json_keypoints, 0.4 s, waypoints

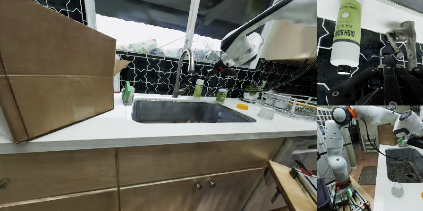R 436 612 442, 29 68 -67, -92 39 0, 0. Camera -426 471 460, 81 49 -33, 54 -83 10
{"arm": {"points": [401.0, 530.7, 523.0, 445.3, 608.3, 442.3, 426.9, 616.2, 442.2]}}

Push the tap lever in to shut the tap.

{"arm": {"points": [402.4, 531.8, 523.8, 447.1, 609.3, 443.3, 428.6, 617.3, 443.2]}}
